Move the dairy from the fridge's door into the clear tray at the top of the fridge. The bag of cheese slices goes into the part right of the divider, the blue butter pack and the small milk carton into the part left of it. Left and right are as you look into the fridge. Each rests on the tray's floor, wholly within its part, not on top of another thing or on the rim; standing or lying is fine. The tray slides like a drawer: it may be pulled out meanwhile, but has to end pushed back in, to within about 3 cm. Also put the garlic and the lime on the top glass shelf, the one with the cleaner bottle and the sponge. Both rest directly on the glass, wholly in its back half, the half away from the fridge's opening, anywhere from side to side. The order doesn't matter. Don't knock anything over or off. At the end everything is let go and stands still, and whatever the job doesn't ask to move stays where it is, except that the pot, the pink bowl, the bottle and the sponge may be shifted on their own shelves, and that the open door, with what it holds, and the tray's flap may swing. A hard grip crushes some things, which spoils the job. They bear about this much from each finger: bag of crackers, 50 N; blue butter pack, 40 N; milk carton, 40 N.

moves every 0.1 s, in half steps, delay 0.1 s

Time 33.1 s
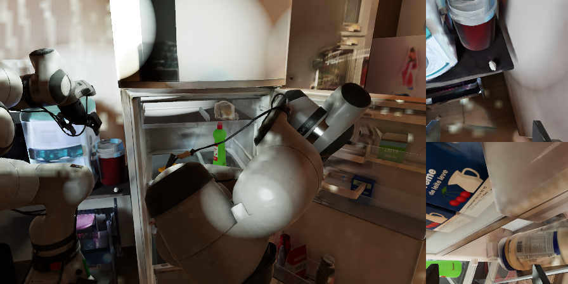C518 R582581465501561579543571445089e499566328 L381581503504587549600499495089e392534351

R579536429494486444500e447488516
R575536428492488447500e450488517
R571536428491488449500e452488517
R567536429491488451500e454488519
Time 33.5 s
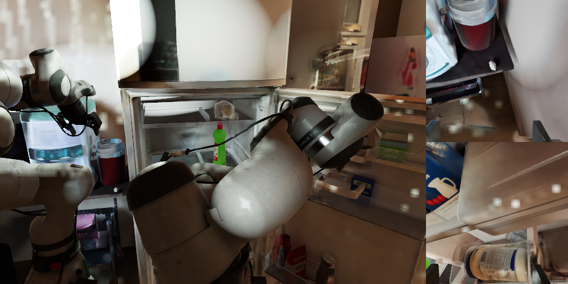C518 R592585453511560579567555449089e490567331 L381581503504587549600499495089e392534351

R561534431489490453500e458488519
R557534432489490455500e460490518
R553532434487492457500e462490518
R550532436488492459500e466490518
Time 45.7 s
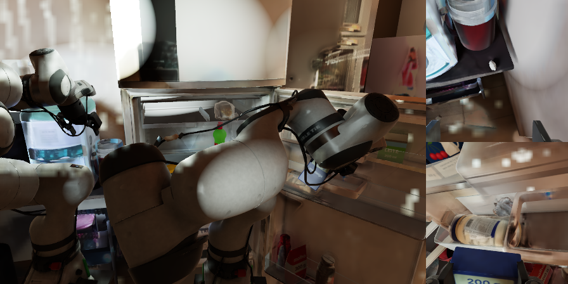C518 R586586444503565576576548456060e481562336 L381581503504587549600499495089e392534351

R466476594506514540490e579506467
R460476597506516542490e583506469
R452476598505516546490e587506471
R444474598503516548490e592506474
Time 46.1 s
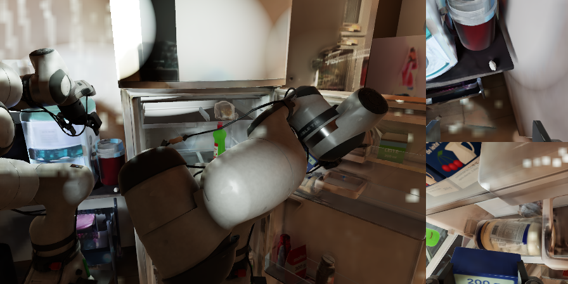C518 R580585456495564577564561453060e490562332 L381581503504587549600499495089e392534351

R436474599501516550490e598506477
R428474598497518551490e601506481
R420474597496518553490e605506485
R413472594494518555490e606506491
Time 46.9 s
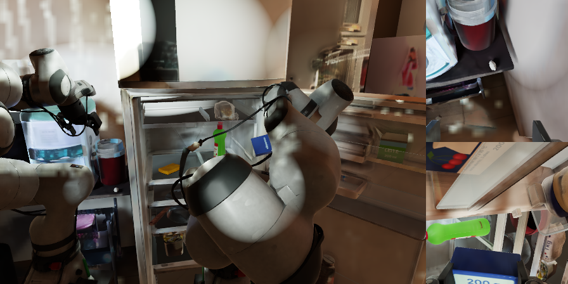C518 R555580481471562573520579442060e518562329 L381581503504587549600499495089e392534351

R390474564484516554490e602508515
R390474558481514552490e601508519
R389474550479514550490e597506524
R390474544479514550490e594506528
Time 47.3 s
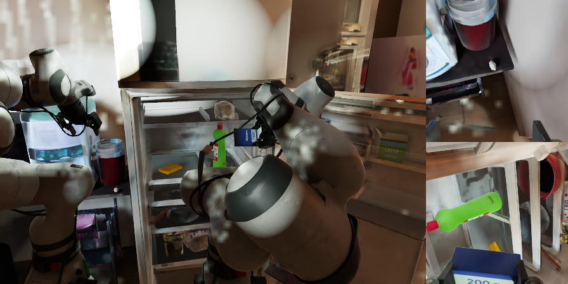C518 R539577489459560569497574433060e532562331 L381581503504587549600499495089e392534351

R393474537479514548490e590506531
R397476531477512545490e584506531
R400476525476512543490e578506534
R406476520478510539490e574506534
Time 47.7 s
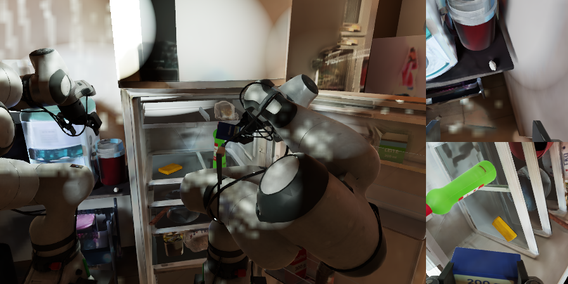C518 R521575494448558562477561424060e546562335 L381581503504587549600499495089e392534351

R411478515478510537490e566506533
R419480511480510534490e560506532
R429480510481510530490e551508529
R438482507485510526490e545508525
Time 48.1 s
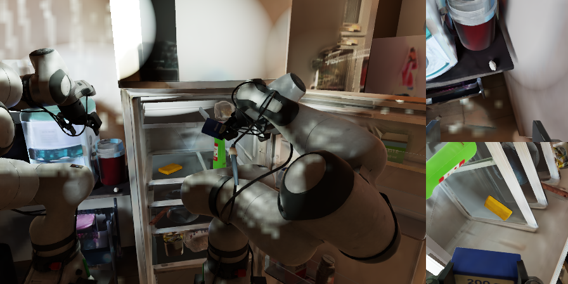C518 R509574495441557557467547418060e554562340 L381581503504587549600499495089e392534351

R448482506486508522490e539506522
R458484506490508519490e530506519
R471484507494506515490e524504514
R481486508497506510490e517504510
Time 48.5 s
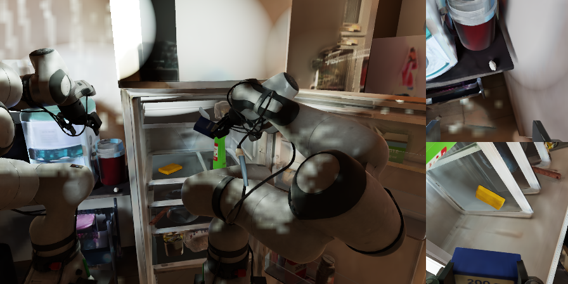C518 R503573494438557554463540416060e558562342 L381581503504587549600499495089e392534351

R487488507499506508490
R491488507499506508490
R491488507501504508490
R491488509501504506490
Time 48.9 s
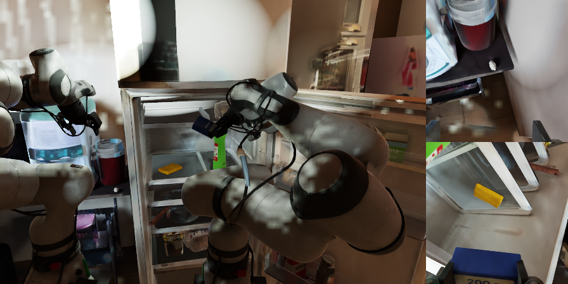C518 R502573495438556554462539416060e559562343 L381581503504587549600499495089e392534351

R493490507501504506490
R494494505
hold
hold
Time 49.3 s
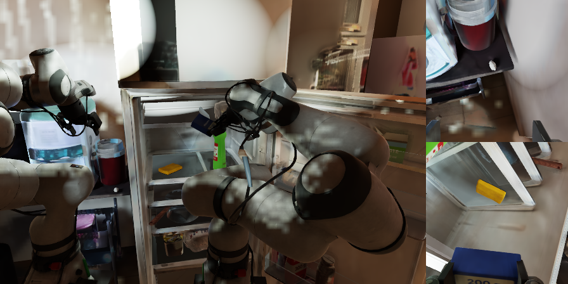C518 R501571495437555555459538417060e560563343 L381581503504587549600499495089e392534351

hold
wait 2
R478498518501498506490
R456492537503496514490
R440490545502494518490
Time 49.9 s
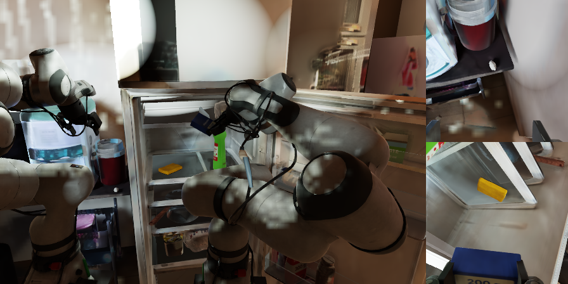C518 R499570497436552557458538418060e562562346 L381581503504587549600499495089e392534351

R430492556500494522490
R428494564497496525490
R438498561496498521490
R438502561496500519490
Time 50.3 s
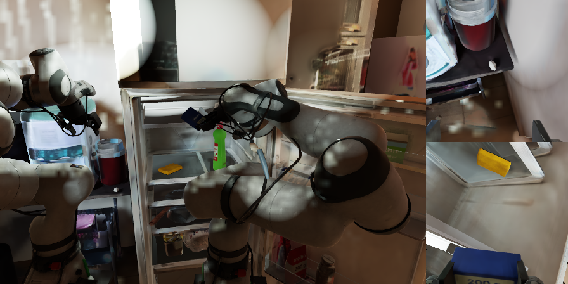C518 R488567504428541556455534417060e571559356 L381581503504587549600499495089e392534351

R438502563496502519490
R442502560496504519490
R446504556496504517490
R449504552496504515490
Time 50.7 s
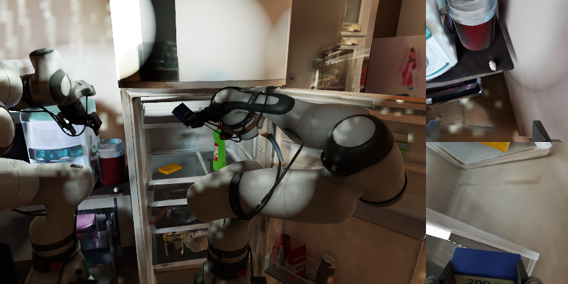C518 R478565511424532556451528418060e579553371 L381581503504587549600499495089e392534351

R455502549495504513490
R457500549495504511490
R459498549497504508490
R457498553497504508490
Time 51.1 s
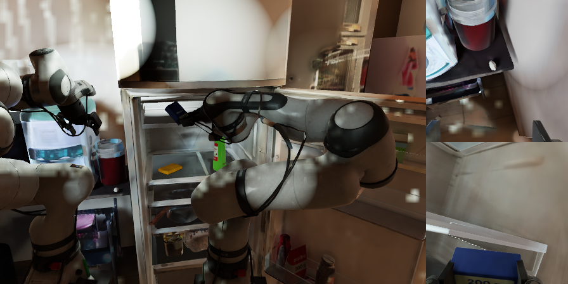C518 R471565514422527557448522418060e582550382 L381581503504587549600499495089e392534351

R458498555497504506490
R456500555495506507490
R456502557494506505490
R456504557496506502490
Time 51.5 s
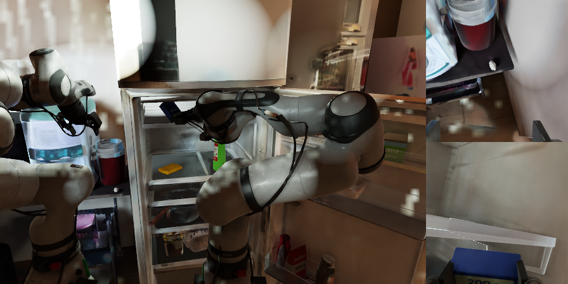C518 R463564520422522558444516419060e584547398 L381581503504587549600499495089e392534351

R454506557496506500490
R454510559496506500490
R452512559496508500490
R458514557498508498490
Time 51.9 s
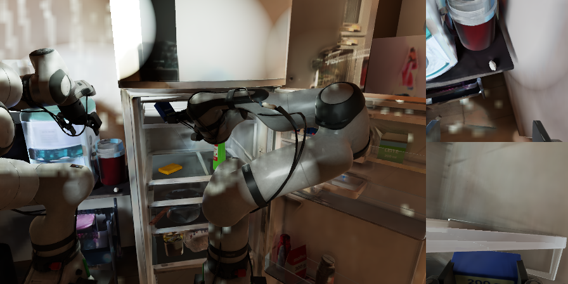C518 R457565524422520559442512419060e583544410 L381581503504587549600499495089e392534351

R461514552498506498490
R476508541500504496490
R489502533501504494490
R499496526503504494490
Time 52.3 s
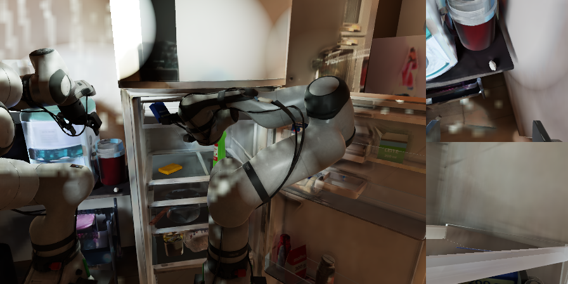C518 R451568528422520560440508420060e580542421 L381581503504587549600499495089e392534351

R505498524503504494490
R502498520503502494529
R502498520503502494529
R500498518503502494529
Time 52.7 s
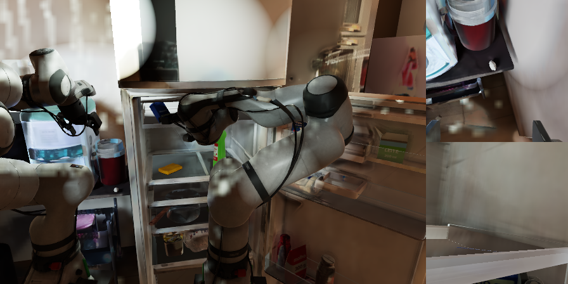C518 R451567530423520561440509421064e579541422 L381581503504587549600499495089e392534351

R497500512501500494522
R496506504502500496513
R498508498500498496505
R500506496
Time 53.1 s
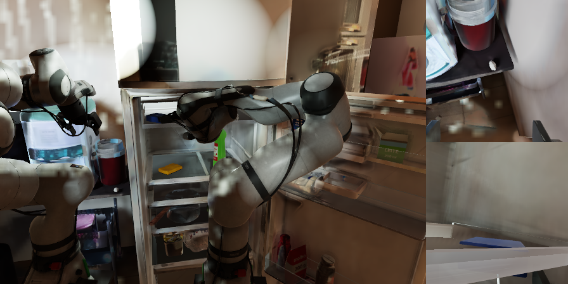C518 R451567532424521562439511421089e578539422 L381581503504587549600499495089e392534351

R500504496
R502502496
R502500496
R500500496
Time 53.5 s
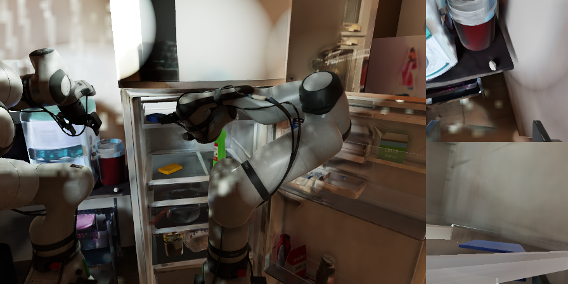C518 R451567532424521562439511422089e577539422 L381581503504587549600499495089e392534351

R500500496
R502498496
R516492484502496498500
R531486475504496496500
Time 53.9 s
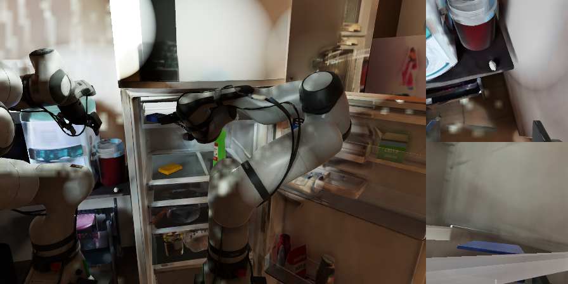C518 R451568532424522561440511421089e577539421 L381581503504587549600499495089e392534351

R556486458507494491500
R570492442509492487500
R557498446507492491500
R558506442507492487500
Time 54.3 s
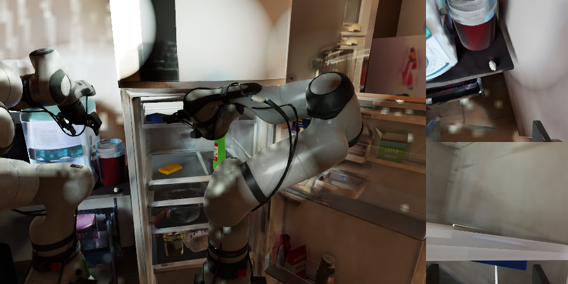C518 R460566528424526560443517420089e579539407 L381581503504587549600499495089e392534351

R558512438508490483500
R565516433508488479500
R553514446506492485500
R556516444506492481500
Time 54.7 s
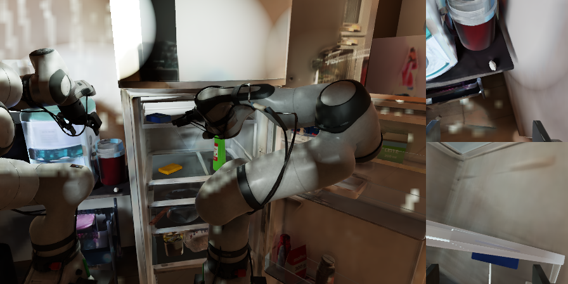C518 R468567522424531557448523418089e580542392 L381581503504587549600499495089e392534351

R556518438508490477500
R561520433507490471500
R569520430509492467500e453536364
R573520426508492465500
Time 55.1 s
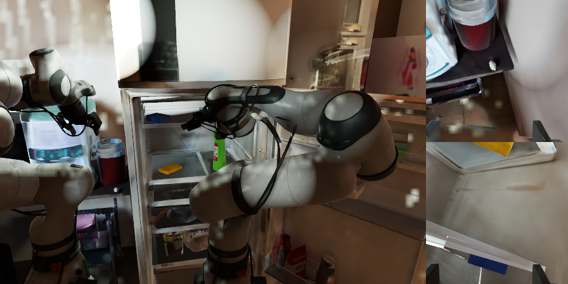C518 R477569514425539554456531416089e577545376 L381581503504587549600499495089e392534351

R563518433509494467500
R561518433506496465500
R555516434507496467500
R550516438507496467500
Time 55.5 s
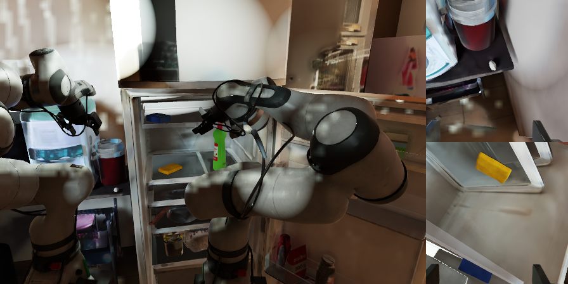C518 R488571505431551552466541415089e568550359 L381581503504587549600499495089e392534351

R536514456506498477500
R530514463504500481500
R525514467502500484500
R523514469502500484500
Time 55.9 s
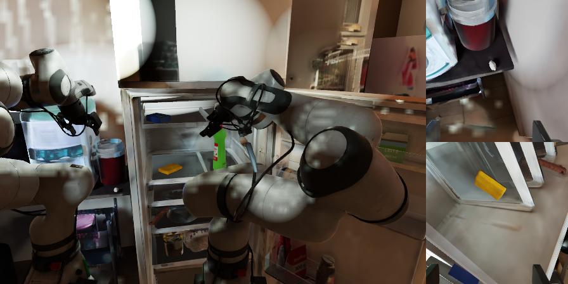C518 R494571498437558552473547416089e562555349 L381581503504587549600499495089e392534351

R523514473502500484500
R522512478502502486500
R520512480503502488500
R520512482503502488500
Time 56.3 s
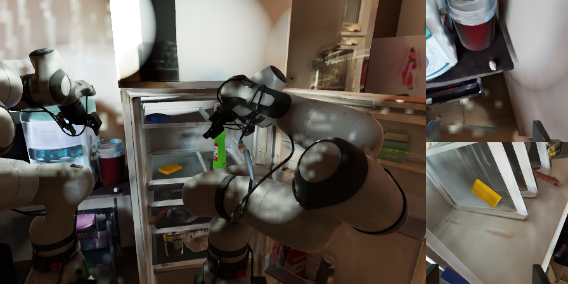C518 R496572495440561552477549416089e560557346 L381581503504587549600499495089e392534351

R518512484503502488500
R518512484503502488500
R515510488501502492500
R511510493501502494500e482508484
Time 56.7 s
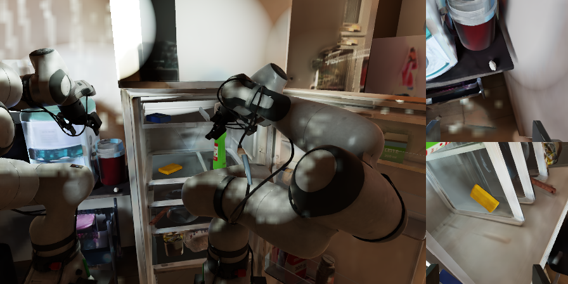C518 R498572492443564552480550416089e558559343 L381581503504587549600499495089e392534351

R510510497e485504488
R506510497
R504510498
R502510498
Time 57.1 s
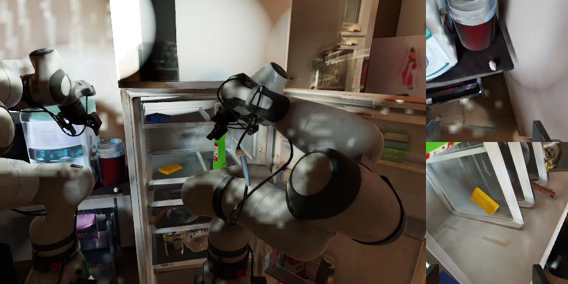C518 R500572492444564552481551416089e557560342 L381581503504587549600499495089e392534351

R500510500
R500506500
hold
hold
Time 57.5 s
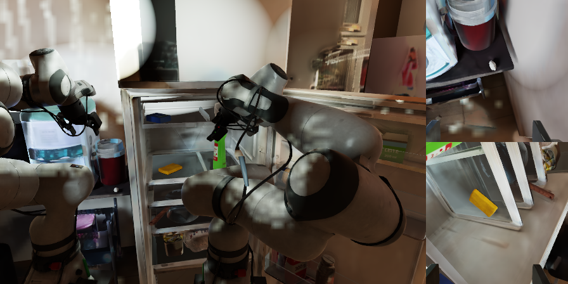C518 R500573491445565552481551416089e556560342 L381581503504587549600499495089e392534351

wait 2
R502498502e498502498
R511496505504502498500e493502495
R525494507509500493500e487502491
R541490510513500489500e480500486
R558486514518500484500e472500483
R576482516522498478500e466498480
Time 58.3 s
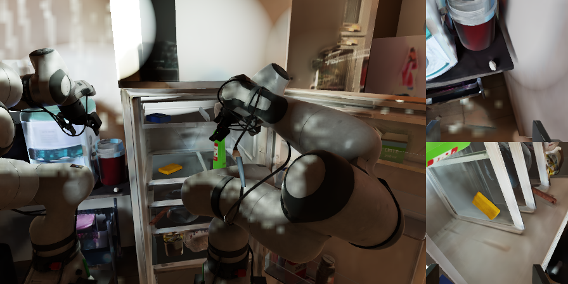C518 R503573492446565554482554418089e554560340 L381581503504587549600499495089e392534351

R592478516525498471500e460496480
R608476517527498467500e453494479
R622474511528498463500e450494479
R633474506528496459500e443492478
